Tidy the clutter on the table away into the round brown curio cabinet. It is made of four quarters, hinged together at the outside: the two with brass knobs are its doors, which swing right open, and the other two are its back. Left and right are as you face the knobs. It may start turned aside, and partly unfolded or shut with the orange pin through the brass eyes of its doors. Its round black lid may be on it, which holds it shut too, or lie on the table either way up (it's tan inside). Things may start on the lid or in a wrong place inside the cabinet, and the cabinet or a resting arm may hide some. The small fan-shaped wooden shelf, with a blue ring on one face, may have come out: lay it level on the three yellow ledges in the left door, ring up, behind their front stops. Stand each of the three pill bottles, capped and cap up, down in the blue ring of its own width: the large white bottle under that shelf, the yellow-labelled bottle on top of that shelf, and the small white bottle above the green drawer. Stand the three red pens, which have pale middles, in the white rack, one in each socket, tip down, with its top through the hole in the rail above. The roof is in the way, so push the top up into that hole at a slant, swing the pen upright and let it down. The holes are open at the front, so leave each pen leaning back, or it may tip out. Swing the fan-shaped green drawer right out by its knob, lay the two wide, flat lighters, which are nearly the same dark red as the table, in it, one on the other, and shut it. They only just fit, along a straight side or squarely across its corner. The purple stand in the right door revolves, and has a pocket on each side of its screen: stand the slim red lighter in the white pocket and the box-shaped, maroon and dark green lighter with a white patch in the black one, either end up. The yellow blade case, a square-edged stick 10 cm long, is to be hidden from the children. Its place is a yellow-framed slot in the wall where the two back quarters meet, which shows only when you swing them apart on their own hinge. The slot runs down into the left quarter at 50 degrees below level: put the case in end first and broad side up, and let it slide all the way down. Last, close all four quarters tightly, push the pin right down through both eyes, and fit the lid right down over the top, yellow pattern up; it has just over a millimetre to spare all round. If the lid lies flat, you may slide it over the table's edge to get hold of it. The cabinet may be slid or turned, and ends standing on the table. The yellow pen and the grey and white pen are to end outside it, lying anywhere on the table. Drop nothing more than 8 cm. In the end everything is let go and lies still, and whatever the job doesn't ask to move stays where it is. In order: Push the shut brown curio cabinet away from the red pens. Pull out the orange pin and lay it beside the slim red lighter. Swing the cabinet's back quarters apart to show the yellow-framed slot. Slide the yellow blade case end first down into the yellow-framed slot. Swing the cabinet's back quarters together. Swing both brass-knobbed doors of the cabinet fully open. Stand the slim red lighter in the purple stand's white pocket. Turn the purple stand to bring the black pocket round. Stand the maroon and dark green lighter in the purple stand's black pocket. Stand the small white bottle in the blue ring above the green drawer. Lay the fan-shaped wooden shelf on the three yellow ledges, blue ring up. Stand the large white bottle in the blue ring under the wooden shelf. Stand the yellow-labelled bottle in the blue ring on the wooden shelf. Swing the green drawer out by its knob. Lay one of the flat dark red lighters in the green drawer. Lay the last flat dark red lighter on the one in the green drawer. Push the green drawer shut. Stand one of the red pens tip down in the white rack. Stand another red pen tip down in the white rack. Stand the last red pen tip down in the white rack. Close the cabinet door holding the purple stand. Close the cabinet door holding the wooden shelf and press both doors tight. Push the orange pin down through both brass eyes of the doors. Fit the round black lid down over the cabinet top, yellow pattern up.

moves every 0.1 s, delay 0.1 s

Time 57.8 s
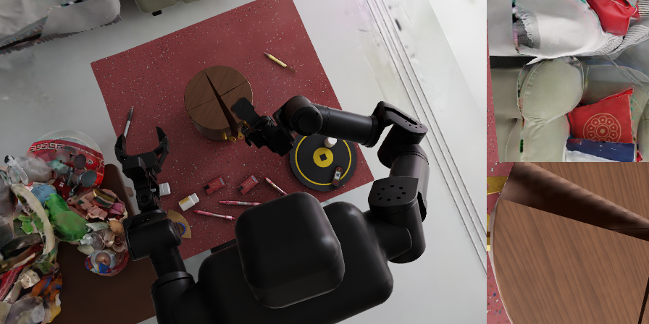C582 R502800317471590531570498571013e598744292 L425770312479527594598499522095e466763175

R484502483496508504490
R483502483496508504490
R483502483495509504490
R488502487496505502514
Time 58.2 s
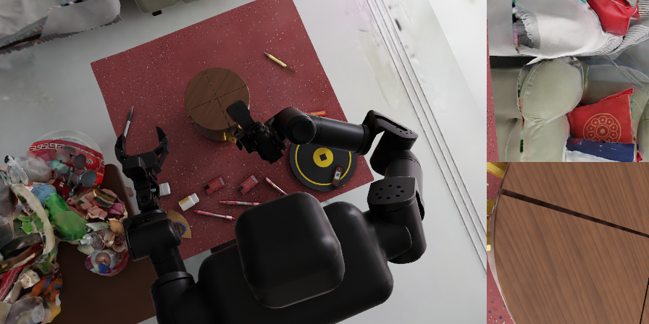C582 R497800313471590533579503561013e595748288 L425770312479527594598499522095e466763175

R495502491498501501514e498500501
R499502495499499500512e501497503
R500501498499499500505
hold
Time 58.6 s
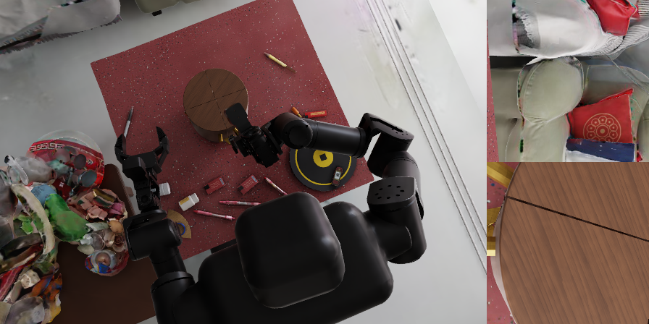C582 R494800310471590531580506559025e594749287 L425770312479527594598499522095e466763175

hold
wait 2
R507480493
R513459486
R508469491
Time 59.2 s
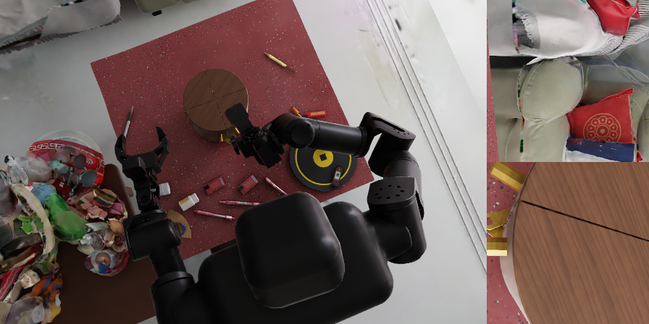C582 R497795308471591530580506559026e594749288 L425770312479527594598499522095e466763175

R501489498e504495505
Re502496504
hold
hold
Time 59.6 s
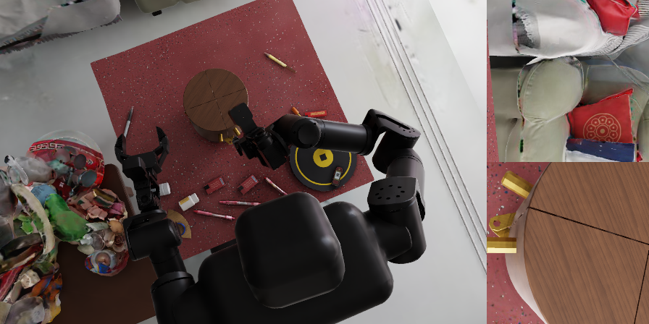C582 R498790307471591530580506559026e597747289 L425770312479527594598499522095e466763175

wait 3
R502501499507501503500
R503503497513501507500
R505506490513500508500 Le483496494
R506505490513500508500 Le478495492
